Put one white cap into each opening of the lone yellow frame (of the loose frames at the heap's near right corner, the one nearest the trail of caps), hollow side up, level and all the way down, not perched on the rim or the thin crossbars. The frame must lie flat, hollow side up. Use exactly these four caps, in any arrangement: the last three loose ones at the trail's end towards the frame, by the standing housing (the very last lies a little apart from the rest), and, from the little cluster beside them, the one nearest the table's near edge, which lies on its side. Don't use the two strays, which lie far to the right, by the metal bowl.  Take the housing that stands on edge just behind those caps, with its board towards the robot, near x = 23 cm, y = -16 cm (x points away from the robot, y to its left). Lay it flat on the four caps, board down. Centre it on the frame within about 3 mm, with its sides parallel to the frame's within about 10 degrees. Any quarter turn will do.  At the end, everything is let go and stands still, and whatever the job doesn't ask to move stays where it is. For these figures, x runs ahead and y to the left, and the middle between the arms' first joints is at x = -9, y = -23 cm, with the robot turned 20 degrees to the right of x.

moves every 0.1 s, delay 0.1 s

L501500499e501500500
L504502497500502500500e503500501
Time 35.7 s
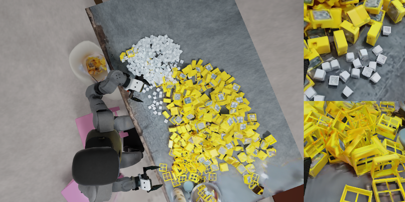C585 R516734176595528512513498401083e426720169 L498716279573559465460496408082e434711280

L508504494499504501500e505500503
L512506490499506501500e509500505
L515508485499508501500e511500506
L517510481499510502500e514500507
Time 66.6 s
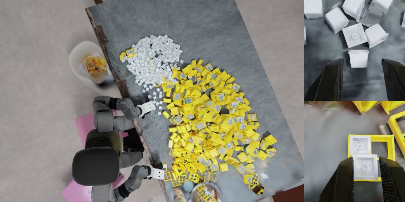C585 R518758180568573492490499401017e455722151 L501758264548585519538499407028e438723268

R500503500 L501517505
R500505500 L501517503500498500500
R500507500 L501513501
R500507499 L500509501
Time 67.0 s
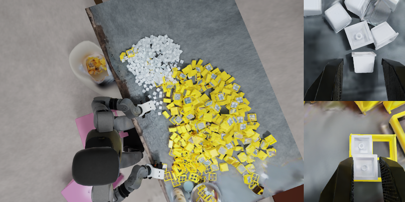C585 R518758180568573492490499401017e455723152 L501762265548585520538500408028e438723268

R500506499 L500505500
R501506499 L500503500
R501507500 L500502499
R501507501
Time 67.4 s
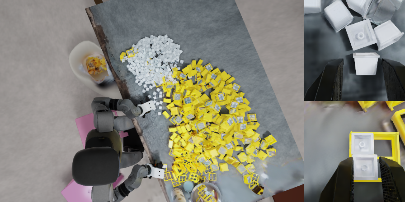C585 R519761180568573492490499401017e455723152 L501764266548585520539500408028e437723267

R501505500 L500501499500500501481
R501502500 L500501500500500501481
L500501499500500500489
L499501499499500500493
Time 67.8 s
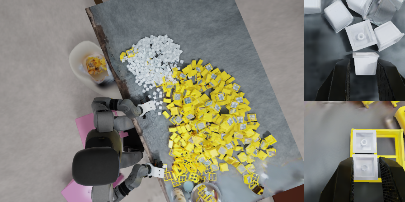C585 R519762180568573492490499401017e455723153 L502764266548585520539500408017e438724267

L499501500500500500493
L500500499500500500493
hold
hold
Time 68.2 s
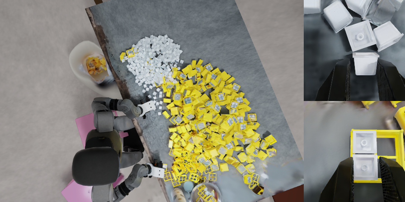C585 R519762180568573492490499401017e455723153 L502764266548585520539500408017e437724267

hold
hold
R500501500
R499501499
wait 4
R500500499500500500514
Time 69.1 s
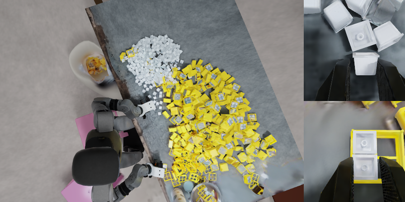C585 R519762180568573492490499401017e455723153 L502764266548585521539500408017e437724267

R500499499500500500507
hold
hold
hold
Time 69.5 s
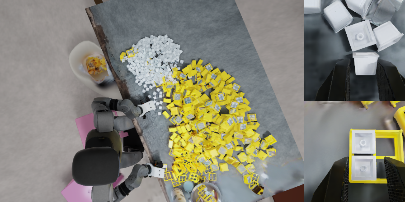C585 R519762180568573492490499401025e455723152 L502764266548585521539500408017e437724267

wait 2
R500491501 L499496500
R500481501 L498491500
R501480522512493505500 L499481497499502499490
R504483542523486509500 L501472496498504498490
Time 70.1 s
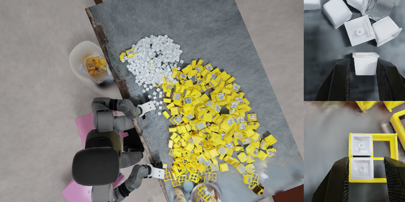C585 R519758180567574493490500400024e456723152 L501763265547586520538500408017e437723267

R504491557531482513500 L508478486496517495490
R502496561534481515500 L515487478494527492490
R501499562535481517500 L519495472493535491490
R501498562535480517500 L520498471493538490490
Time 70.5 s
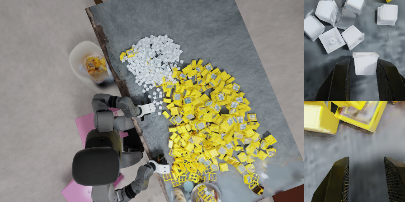C585 R521755199555577532508534406024e464722153 L503757259555584503516493402017e439721272

R501497562535481517500 L521499468492540490490
R500498561535481517500 L522499468492540489490
R499499553530483516500 L523498467492541488490
R499499544525485514500 L522498467492541488490
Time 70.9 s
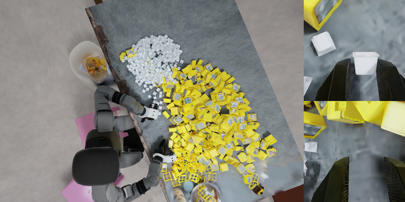C585 R522753221529562572518571432024e475721159 L509757247556576467467483407017e445716280

R499501529517490509500 L520499471493538489490
R499501519511494506500 L517500474493535490490
R500500509505497503500 L513500483496526493490
R502498506503498501500 L510500490497518494490
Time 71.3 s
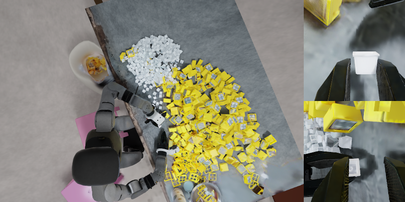C585 R522754230515549586516584449024e483719165 L515757236542565436429480433017e456714284

R501497504 L506498498499509496490
R502497503 L507497501500503496490
R502495503 L507494502500500497490
R502496503 L508494503501499497490
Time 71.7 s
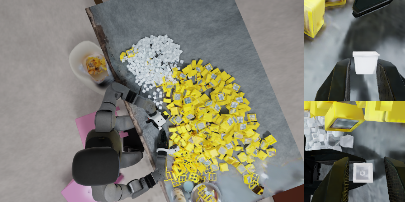C585 R522754231513548587516585450024e484719165 L515758234535563430421480442017e459714283

R502497503 L509494503500499497490
R501497502 L509493503501500496490
R501498501 L507494503500500497490
L504496502
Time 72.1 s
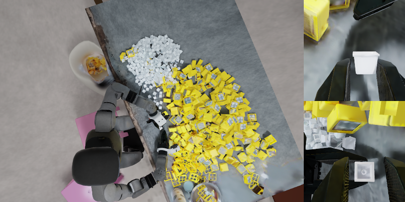C585 R522753231513548587516585451024e484718166 L516757234536563431421481442017e460714283

L503498501
L502499501
hold
hold
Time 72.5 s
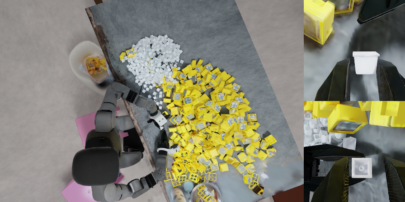C585 R522753231513548587516586451024e484718166 L517757235537562431420482442017e460714283

hold
R495503505
R491506510
R489509512
R489510512
R493509507
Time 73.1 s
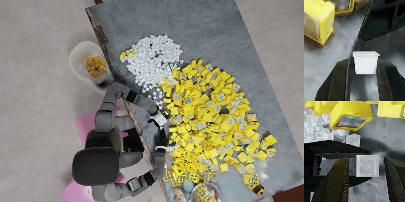C585 R520754234513547588515586452024e483720167 L517757235537562431420482442017e460714283

R495507505
R497505502
R497504501
R498503500
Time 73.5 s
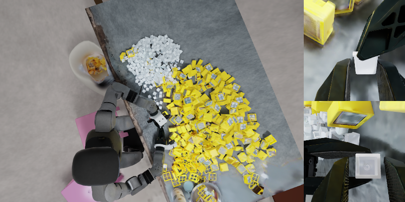C585 R518756236513547587516586452024e482721168 L517757235537562431420482442017e460714283

R498503500
R498503500499499499487
R498503500499499499487
R498502500499499499493
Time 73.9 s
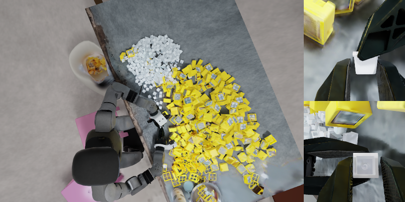C585 R518756236513547587516586451018e482721168 L517756235537562431420482442017e460714283

R498501500500500500495
R498501500500500500495
R499501500500499500495
R499501500500499500505 L500500500500499500514
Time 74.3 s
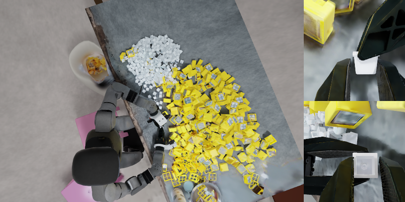C585 R518756236514547587517586451017e481721168 L517757235536562431420483442017e460714283

L500500500500499500512
L499500499500500500508
hold
hold
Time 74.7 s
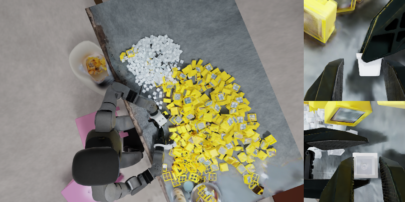C585 R518757236513547587517586451017e482721168 L518757235537563431421483442028e460714283

hold
L496494507
L493488514
R505500491499501499500 L493488521503488502500
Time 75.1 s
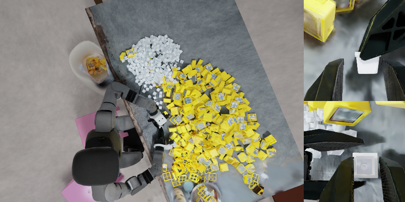C585 R518757236513547587517586451017e481721168 L517756236537563431421483442028e459713284

R510501482498502499500 L496491524505475504500
R505502463488507495500 L499498523508466507500
R498502449480512491500 L503502523509463507500
R490497440474516487500 L502505520509463508500
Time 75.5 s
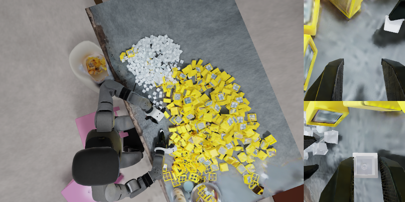C585 R518760227518556581516580442017e479721163 L515754244551569449442484420028e452712285

R490492439471518484500 L499508521510463509500
R497490435469520482500 L497509520510466510500
R502489433468520482500 L496508518509468509500
R513488431466520482500 L496508517508472508500
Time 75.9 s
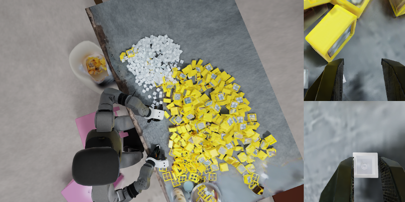C585 R514760205542575551512551415017e463722152 L517755250561577482484490402028e451721276

R519487430465521483500 L495507514508475508500
R522487436467520484500 L496506511506482506500
R520490440470518486500 L496506506504487505500
R513499459480512491500 L497505503503494504500
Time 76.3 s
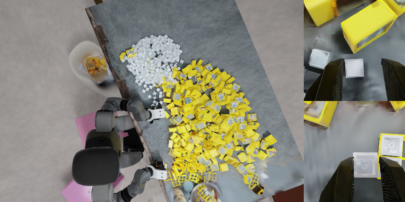C585 R521755181565576504495509401017e458720149 L517757256557582508515499401028e453727267

R506508475488507495500 L498504498501498502500
R501510487495504498500 L498503497
R500507493497502500500 L498503497e499498504
R499502495 L498502496e500498504
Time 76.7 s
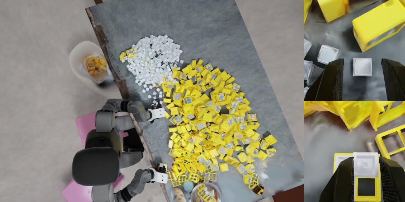C585 R522757176568573494491500400017e458720149 L517757256556582511518500402028e453728266

R499502496 L498503496
R498501497 L498503495
R499501497 L499502498
R499501497
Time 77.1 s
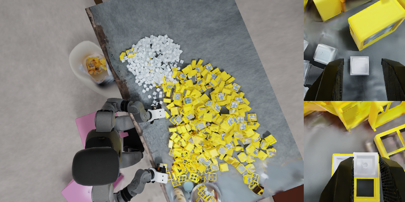C585 R523757175568573493490500400017e458720149 L516757255556582510517500401028e453727267

R499501498
R499500498
hold
hold
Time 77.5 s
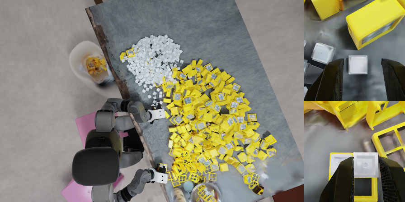C585 R522758175568573492490499401017e457720149 L516758255556582510517500401028e453727267

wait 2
L500507501
L501513503
R500503501 L501517504
R499505501 L502516503
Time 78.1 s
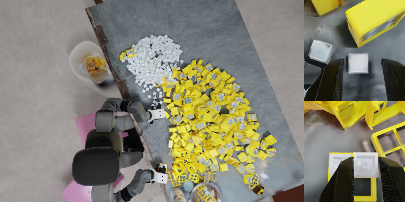C585 R522757175568573492490499401017e457720149 L516760255555583509517499401028e452727267

R499507501 L502511502
R499507502 L502507502
R500507502 L501503501
R500507502 L500502501
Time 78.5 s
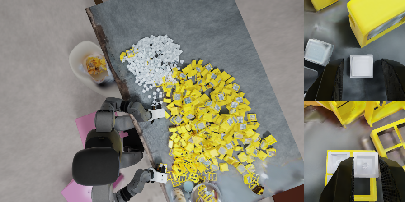C585 R522759175568573492490498401017e457721149 L517764256555583509517500401028e452727267

R502506501
R503505500
R503503500 L501500501500500500482
R503501501 L501500501500500500482
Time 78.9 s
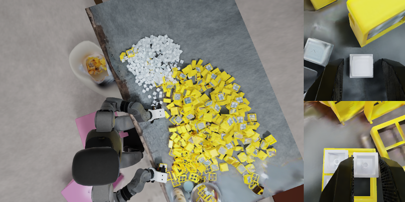C585 R522761174567574491490498401017e457721149 L516764256555583509517500401024e451727267

R502500502 L500500501500500500489
R502500502 L501499501500500500495
R502499502 L501499501500500500495
R502500502 L500500500500501500495
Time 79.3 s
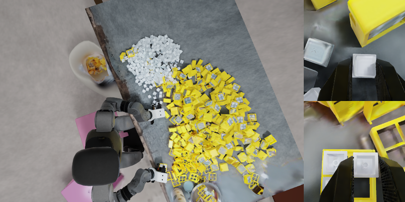C585 R522761174567573492490498401017e457721149 L517764256555583509517500401015e451727267

L500500500500500500505
hold
hold
hold
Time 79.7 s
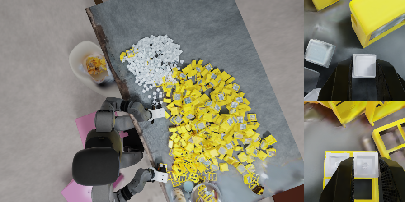C585 R523761175568573492490499401017e457721149 L517764256555583509517500401015e452727267

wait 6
R500499501500500499514
R500500500500500499508
hold
hold
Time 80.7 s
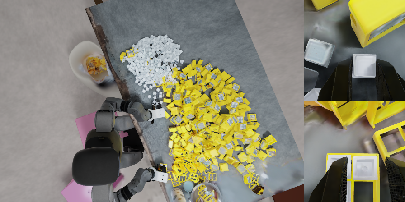C585 R523761175568573492490499401026e457721150 L517765256555583509517499401015e452727267

hold
hold
hold
R500488501501500500500 L499494500
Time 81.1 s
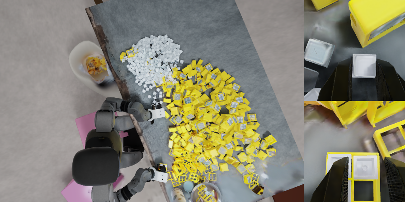C585 R523761175568573492490499401025e457721149 L517765256555583509517499401015e452727267

R500476502503499500500 L499489500
R500470512518493501500 L498478495499503497500
R502470522532488500500 L498470492498505495500
R502473528541485500500 L500470484496513487500
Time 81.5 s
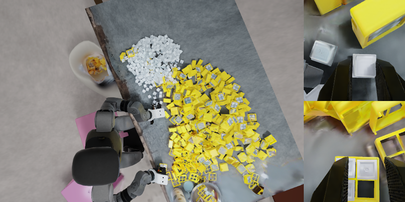C585 R523754177568573507496514401025e457718146 L516758255558581508515499401015e450726268

R503473531544485500500 L502475479495519481500
R504473529545486500500 L506475473494525473500
R504473527545486501500 L510471466491528469500
R502474526545485502500 L510467462491531466500
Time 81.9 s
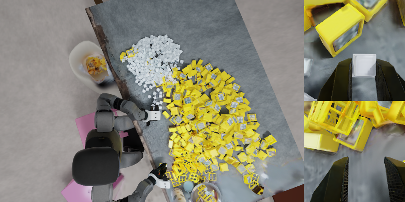C585 R523747187563560550511557418025e456715143 L516753248572568488493491401015e444723272

R502474525544485501500 L510465461490532464500
R502473525545486501500 L507468462491532464500
R501474526545485502500 L505469463491532465500
R500475524545485503500 L502471463492532466500
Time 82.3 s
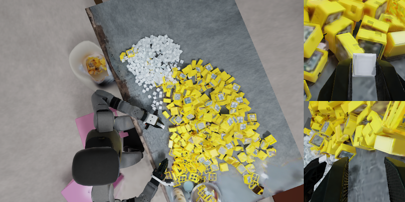C585 R524738197550524583522590461025e462716145 L520742236582532452453489412015e440720275

R500477522544484503500e532511526 L501472464491532466500
R499480520540486503500e532509529 L499474465491532467500
R499482518536487502500 L497476466491531468500
R499487511526491502500 L496479470493529471500
